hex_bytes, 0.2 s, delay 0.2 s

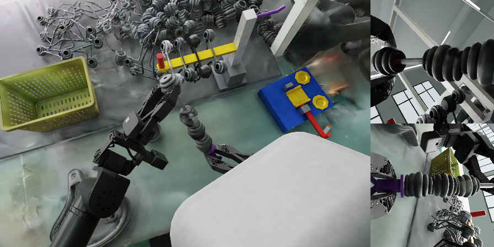R 74 741 130, -83 35 43, 53 27 81, 23. L -31 556 267, 63 -32 71, -37 68 63, 49. Camera 894, 0 96 29, 100 0 0

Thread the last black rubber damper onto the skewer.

800800800800800800FFF8207FE7EF800800800E93
